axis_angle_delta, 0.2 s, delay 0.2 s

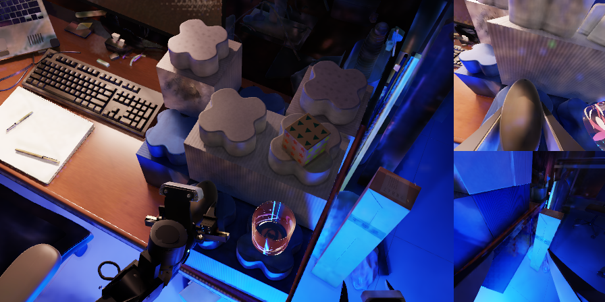R 240 -303 92, 97 -3 -25, -2 -100 4, 88. L 379 41 226, 84 -36 -40, -31 -93 19, 51. Camera 24 -10 994, 53 0 -85, -2 -100 -1

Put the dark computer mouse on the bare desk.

left position: 0.0 -0.1 1.2; rotation: 0.17 0.24 -0.96 0.6; gripper: 2.6
